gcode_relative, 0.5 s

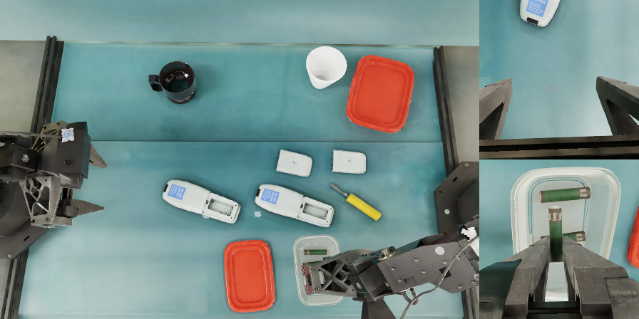R -117 -151 47, 0 22 -97, -16 96 22, 9. L 10 240 157, 2 -46 -89, -100 -4 0, 66. Camera -144 7 835, 29 1 -96, 2 -100 0

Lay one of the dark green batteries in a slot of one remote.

T1 G91 G1 X35.2 Y54.5 Z38.1 A-4.8 B-6.3 C22.3 S0.0
T2 G91 G1 X0.0 Y0.0 Z0.0 A0.0 B0.0 C0.0 S66.5
